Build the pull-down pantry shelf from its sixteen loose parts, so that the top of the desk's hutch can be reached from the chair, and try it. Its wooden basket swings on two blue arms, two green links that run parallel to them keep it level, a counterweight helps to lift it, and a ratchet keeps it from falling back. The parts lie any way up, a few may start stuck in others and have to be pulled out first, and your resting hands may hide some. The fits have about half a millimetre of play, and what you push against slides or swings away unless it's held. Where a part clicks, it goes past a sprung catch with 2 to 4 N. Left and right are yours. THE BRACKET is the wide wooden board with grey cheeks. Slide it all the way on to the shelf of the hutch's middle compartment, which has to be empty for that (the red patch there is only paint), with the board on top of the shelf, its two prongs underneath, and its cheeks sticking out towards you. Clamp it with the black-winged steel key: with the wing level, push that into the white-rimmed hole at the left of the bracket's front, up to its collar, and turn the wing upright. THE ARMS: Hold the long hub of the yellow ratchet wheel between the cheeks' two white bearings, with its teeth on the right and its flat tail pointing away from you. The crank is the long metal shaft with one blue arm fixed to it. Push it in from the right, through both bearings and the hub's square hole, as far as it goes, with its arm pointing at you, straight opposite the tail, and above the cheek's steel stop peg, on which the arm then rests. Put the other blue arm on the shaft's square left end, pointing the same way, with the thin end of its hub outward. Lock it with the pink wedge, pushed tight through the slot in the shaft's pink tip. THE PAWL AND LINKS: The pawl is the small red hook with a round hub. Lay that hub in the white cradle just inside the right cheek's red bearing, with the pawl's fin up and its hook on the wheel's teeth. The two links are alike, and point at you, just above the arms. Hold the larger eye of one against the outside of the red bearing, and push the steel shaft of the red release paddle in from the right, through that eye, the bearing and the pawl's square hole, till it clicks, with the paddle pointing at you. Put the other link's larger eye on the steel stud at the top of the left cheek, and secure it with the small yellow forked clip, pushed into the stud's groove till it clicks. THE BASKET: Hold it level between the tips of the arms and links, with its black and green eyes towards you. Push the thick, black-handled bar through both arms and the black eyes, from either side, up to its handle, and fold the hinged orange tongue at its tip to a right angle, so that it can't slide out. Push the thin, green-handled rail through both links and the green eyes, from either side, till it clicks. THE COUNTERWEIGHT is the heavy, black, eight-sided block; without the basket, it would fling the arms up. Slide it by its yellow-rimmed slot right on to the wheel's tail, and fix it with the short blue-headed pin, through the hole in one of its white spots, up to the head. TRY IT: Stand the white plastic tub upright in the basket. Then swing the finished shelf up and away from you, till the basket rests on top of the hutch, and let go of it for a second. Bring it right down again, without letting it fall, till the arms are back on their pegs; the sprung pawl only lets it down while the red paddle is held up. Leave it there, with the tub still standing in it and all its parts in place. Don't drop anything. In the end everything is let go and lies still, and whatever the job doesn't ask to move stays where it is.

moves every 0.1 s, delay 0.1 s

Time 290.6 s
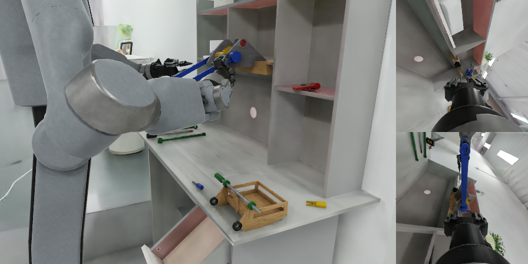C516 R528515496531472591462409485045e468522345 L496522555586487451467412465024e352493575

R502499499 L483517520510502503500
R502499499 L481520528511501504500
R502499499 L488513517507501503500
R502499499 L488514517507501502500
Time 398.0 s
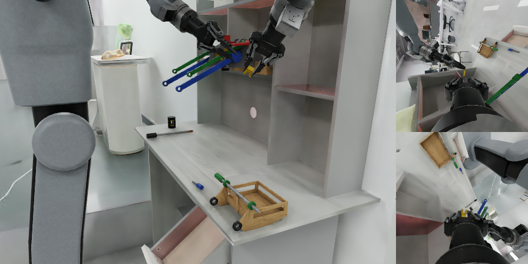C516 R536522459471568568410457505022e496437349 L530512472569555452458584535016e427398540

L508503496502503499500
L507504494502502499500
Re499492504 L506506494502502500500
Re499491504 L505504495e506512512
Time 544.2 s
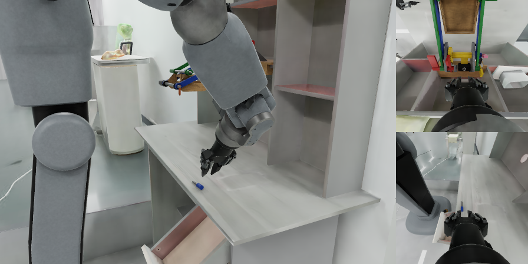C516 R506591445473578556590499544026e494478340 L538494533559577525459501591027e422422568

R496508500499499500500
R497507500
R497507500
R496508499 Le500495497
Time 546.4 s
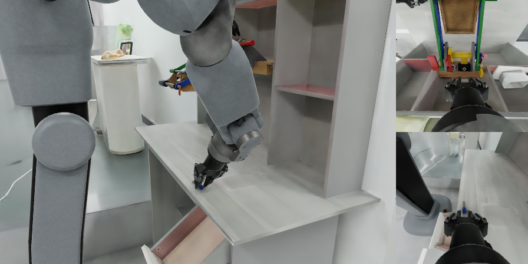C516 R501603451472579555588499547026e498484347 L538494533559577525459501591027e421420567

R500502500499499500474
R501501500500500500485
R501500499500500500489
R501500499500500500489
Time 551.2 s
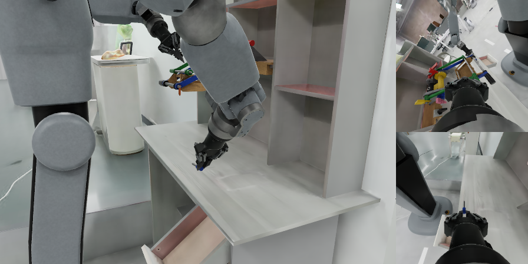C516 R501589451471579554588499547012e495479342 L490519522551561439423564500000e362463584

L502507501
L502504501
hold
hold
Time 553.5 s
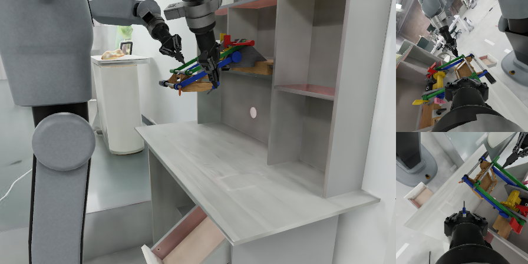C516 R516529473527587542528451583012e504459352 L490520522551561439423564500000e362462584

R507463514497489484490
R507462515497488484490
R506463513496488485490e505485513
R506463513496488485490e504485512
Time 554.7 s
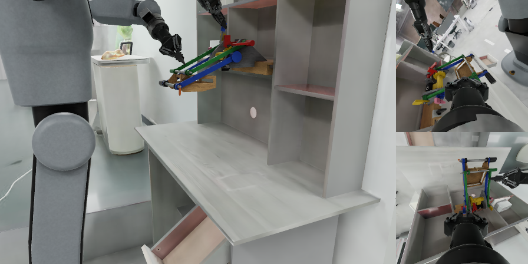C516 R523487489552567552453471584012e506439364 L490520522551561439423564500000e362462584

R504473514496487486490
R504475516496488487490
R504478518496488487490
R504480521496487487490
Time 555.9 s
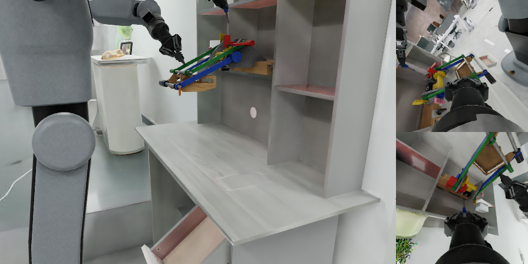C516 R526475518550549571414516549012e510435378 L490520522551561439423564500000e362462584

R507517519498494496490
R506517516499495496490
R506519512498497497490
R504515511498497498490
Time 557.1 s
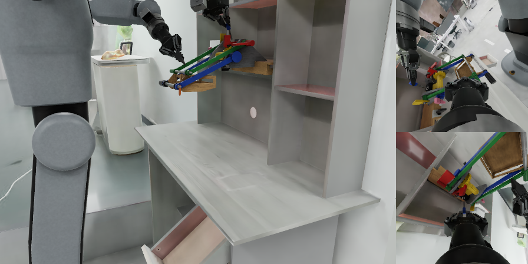C516 R529487530546548575411526538012e513439387 L490520522551561439423564500000e362462584

R503507500
R503505499
R503502499
R503502499
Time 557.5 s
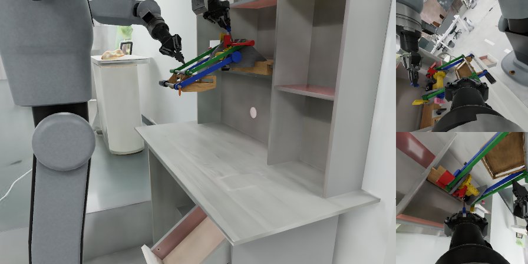C516 R530489531545547576411526537013e514439387 L490520522551561439423564500000e362462584

R502502499
R502502499
R502501499
R502501499
R502501499
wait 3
R501502499501497500490
R501505499501493499490
R503507497501493499490
R503507498501496500490
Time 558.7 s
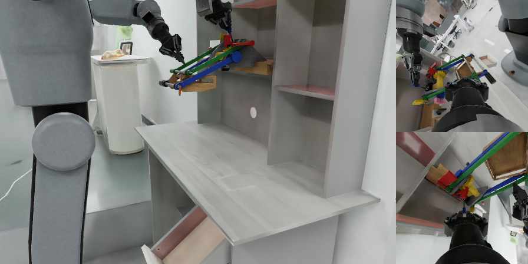C516 R530490531540546579409527531013e513441384 L490520522551561439423564500000e362462584

R504507499
R502507500
R502507501
R502509501
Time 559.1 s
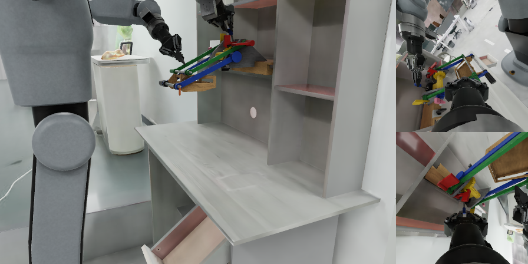C516 R531491531539545581408527529013e514442382 L490520522551561439423564500000e362462584

R500500500
R500500500500500500490
hold
hold
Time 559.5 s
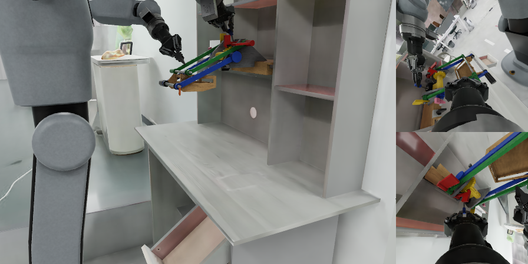C516 R532492531539545581408527529013e514442382 L490520522551561439423564500000e362462584

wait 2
R498498499
R496497498
R497497498
R499498500
R500500500
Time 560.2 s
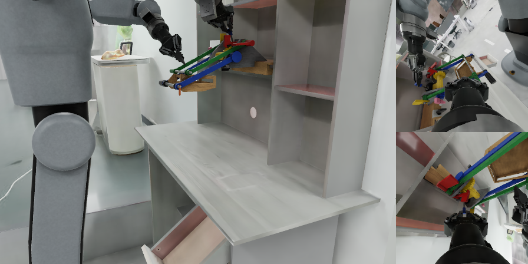C516 R531492530539545581408527529013e514442382 L490520522551561439423564500000e362462584

R501502501
R501504501
R501507501
R501505501
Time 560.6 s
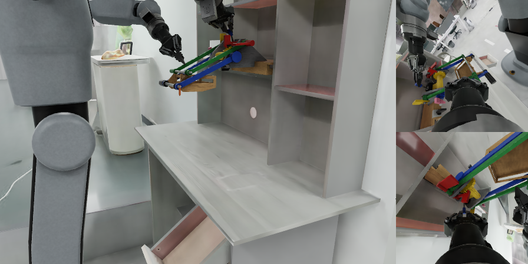C516 R532492531539544581408527529013e514443382 L490520522551561439423564500000e362462584

R501505501
R501506501
R501507501
R500505501
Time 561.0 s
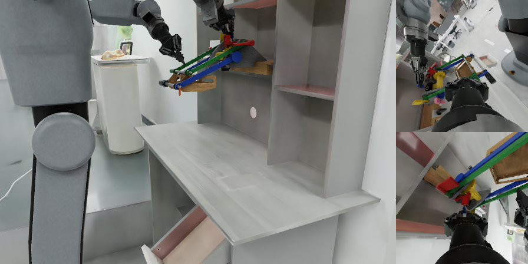C516 R532494531539544581408527529013e514444383 L490520522551561439423564500000e362462584

R500504501
R501505501
R501507501
R500505501
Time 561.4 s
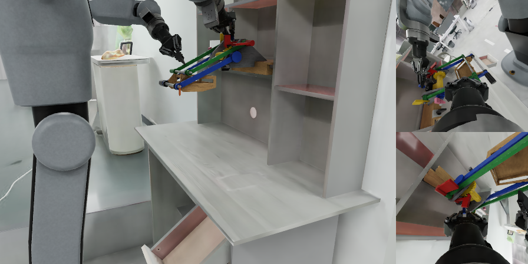C516 R533496531539544581408527529013e514445383 L490520522551561439423564500000e362462584

R500505501
R501506501
R501507501
R500505501
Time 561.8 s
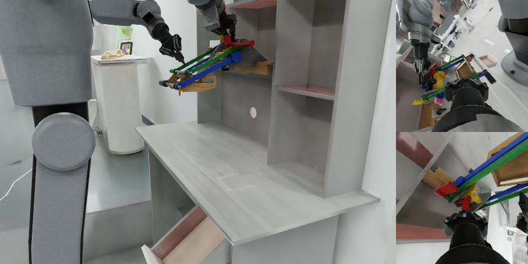C516 R533498531539544581408527529013e515445383 L490520522551561439423564500000e362462584

R500505501
R501506501
R501506501
R501506501
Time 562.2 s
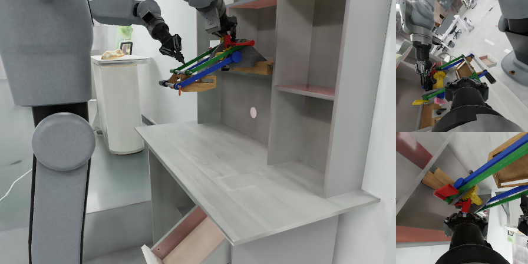C516 R534499532539544581408527529013e515446384 L490520522551561439423564500000e362462584

R500504501
R500503500
R499503500
R499503500
R500503500
R499503500
R499503500
R500503500
R500503500499500501514
R499503500499500501510
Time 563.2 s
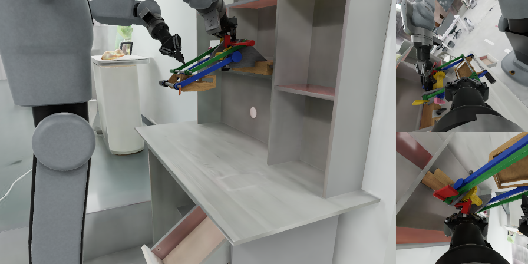C516 R534500532539544581408527529013e515447384 L490520522551561439423564500000e362462584

R499502500500500501507
hold
hold
hold
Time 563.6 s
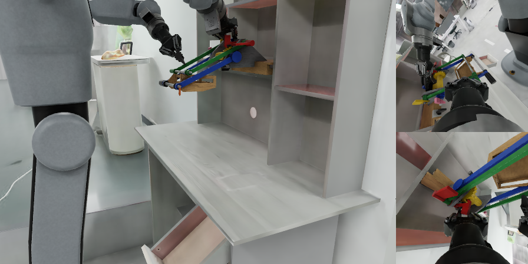C516 R534500532538544581408526529021e515447384 L490520522551561439423564500000e362462584

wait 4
R496496493 L497490504
R493492486 L494479508
R493489482 L493473512
R492487482 L492474513501500498500
R491486482 L498479517505501498516
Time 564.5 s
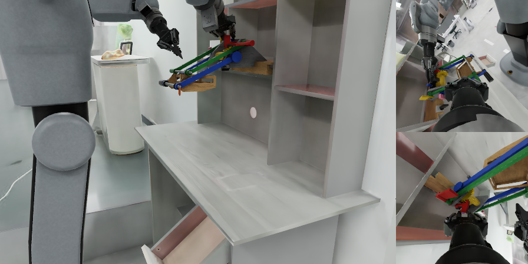C516 R531498526538545581408525529021e513446378 L487514527550562440422563500000e359463583

R491486482 L505481519509502498516
R495491490 L513484522514503497513
R499495498 L518487524516503497500
R501498500 L520487524517504497500
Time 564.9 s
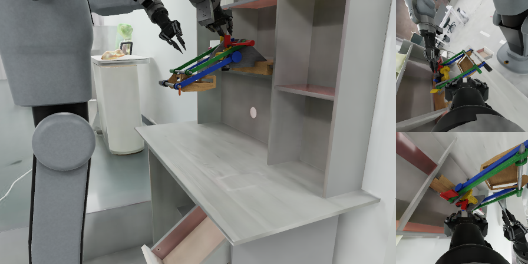C516 R529495521538545581408525529021e511444373 L491508538550571451424563515016e363461584

R501497500 L520487525517504498500
R501497500 L520487524517504498500
R501498500 L520488524517504497500e523494504
R501498500 L520488523517504497500e522495503
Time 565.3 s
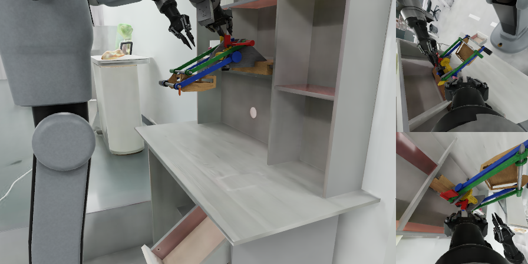C516 R529495521538545581408526529021e511444373 L498505549550580467426559533016e371456586

R501498500 L519489522517504498500
R501498500 L519488523517504498500
R501498501 L520487523517504498500
R501498501 L520488523517504498500
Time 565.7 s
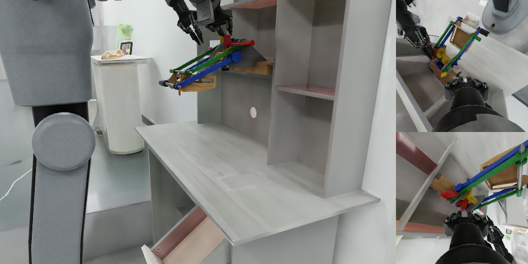C516 R529495521538545581408526529021e511444372 L506502560550585486430550551016e380453586

R501498500 L519489523517504498500
R501498500 L518490524517504498500
L519490523517504498500
L519490522517504499500
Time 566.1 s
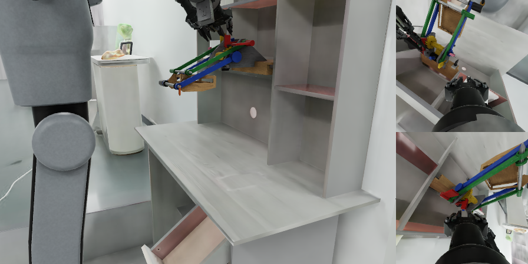C516 R529495521538545581408526529021e511444373 L515497574553585509434534567016e388449586

L519490521517504499500
L520489522517504498500
L519490522517505498500
L511495510509503499500
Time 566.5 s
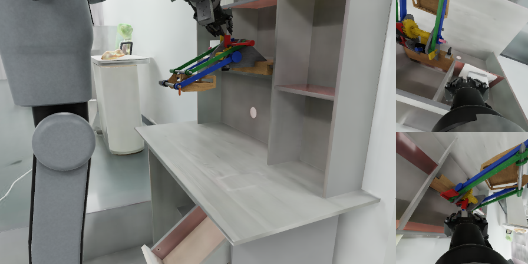C516 R529495521538545581408526529021e511444373 L524492586556578529438515577016e394446585

L509498508507502500500
L512496512510503499500
L512497511509503500500
L506499504504502500500
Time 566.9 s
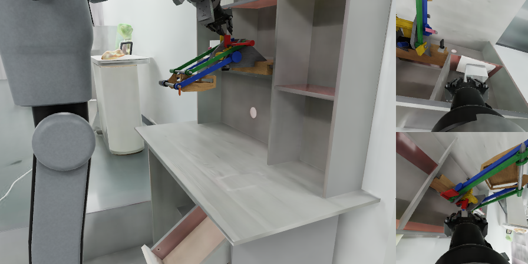C516 R529495521538545581408526529021e511444373 L527491591557574536440507580016e397446585

L506501502502501500500
L507503503502501500500
L507504502502501500500
L505503502
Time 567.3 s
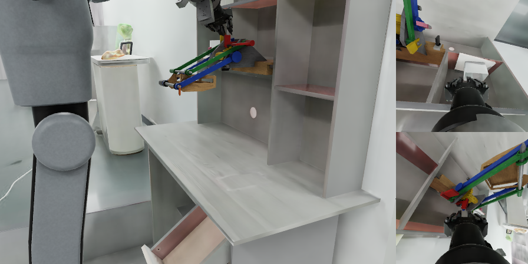C516 R529494521538545581408526529021e511444373 L530492594557572540441503580016e399446584

L505503500501501500500
L505502501
L505502500501501499500
L504501501
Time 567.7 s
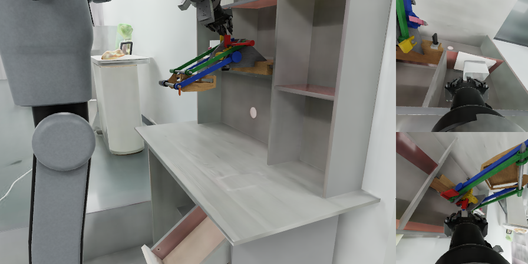C516 R529494521538545581408526529021e511444373 L532493596557571541441501581016e400446584

L503502498501501500500
L502500497
L501499496e500495499
L500499496e499495499
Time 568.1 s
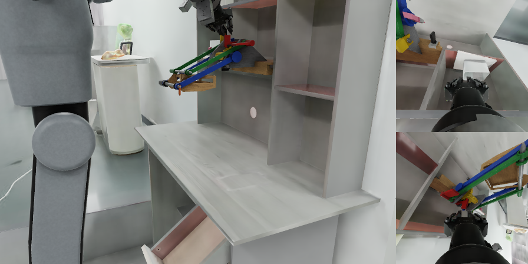C516 R529494521538545581408526529021e511444373 L533494596557571542441500581016e401446584

L501498496
L501498495
L501498495
L501498495
L501498495
L501498495
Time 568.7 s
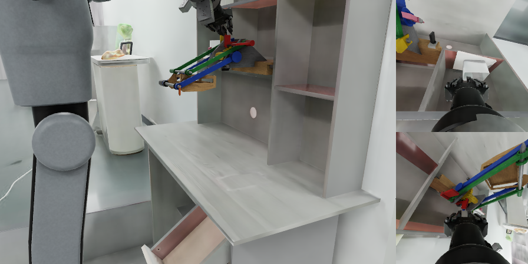C516 R529494521538545581408526529021e511444373 L533494596557571542441500581016e400445584

L501498497
L500498498
hold
hold
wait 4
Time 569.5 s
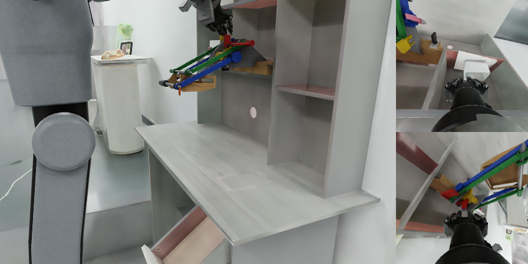C516 R529494521538545581408526529021e511444373 L533494595558571541442501581016e400445584

hold
L505506504499504500500
L509510507499507501500
L505510510500503501500
L504508507
L505509505
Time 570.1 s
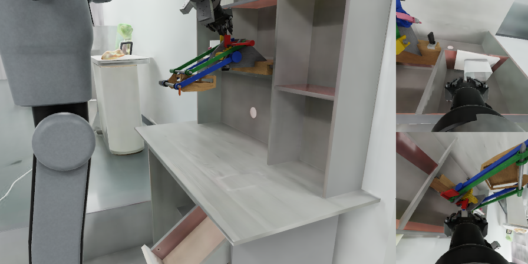C516 R529494521538545581408526529021e511444373 L536496597560571537447501585016e400446584

L505509505500501500500
L503506503
L502505503e503493498
L504506504e504492497
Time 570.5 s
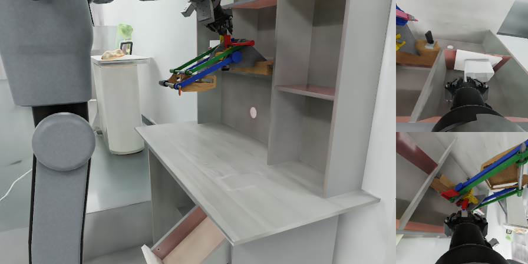C516 R529494521538545581408526529021e511444373 L537499598561571536448501585016e401446584

L505505505
L505506504
L503504503500499500485
L500504501500500501485
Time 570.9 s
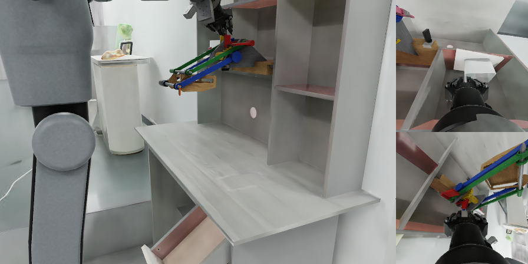C516 R529494521538545581408526529021e511444373 L539500599561571536448501585012e402445584

L500502501500500501492
hold
hold
hold
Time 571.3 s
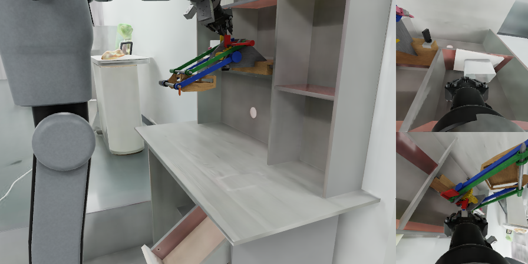C516 R529494521538545581408526529021e511444373 L539500599560571536448501585003e402445584

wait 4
R507494503496505503500 L493494498
R514487507493510507500 L487488495
R516477513494509508500 L481488491
R518478513494508509500 L477490487
R514485508497505505500 L474494485
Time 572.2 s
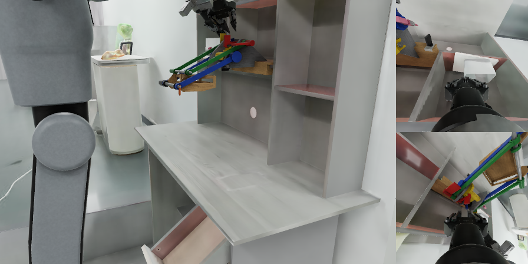C516 R534490523541559569409517539021e512438381 L531498597559572537447500585003e396445585

R507491504 L474494483
Re495486501 L474494483
R499502500e494483501 L474494484
L474494484
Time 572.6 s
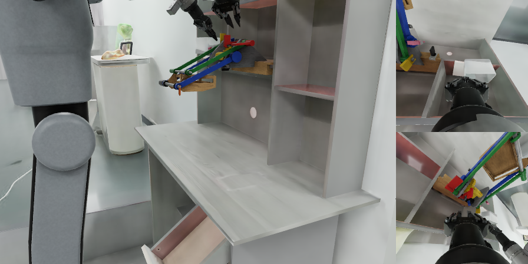C516 R536487524542559569410517540021e511433384 L519498592559572537447500585003e386447586

R499502499 L474493483
R499502500 L477490476
R499502500e496490501 L479487471500502498498
R499502500e495488501 L488489478
